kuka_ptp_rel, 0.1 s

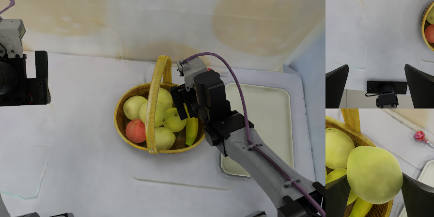R joints 23 82 48 -3 4 -6, 368 -94 115, 76 24 -60, 39 -91 12, 73. L joints 12 86 110 -87 5 9, 274 280 306, 47 2 -88, 3 -100 0, 87. Camera 3 4 864, 40 -2 -92, -1 -100 2

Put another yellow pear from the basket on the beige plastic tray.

R: PTP_REL {A1 -3.80, A2 -0.55, A3 3.04, A4 -5.81, A5 -3.90, A6 -2.80}
R: GRIP(54.7)
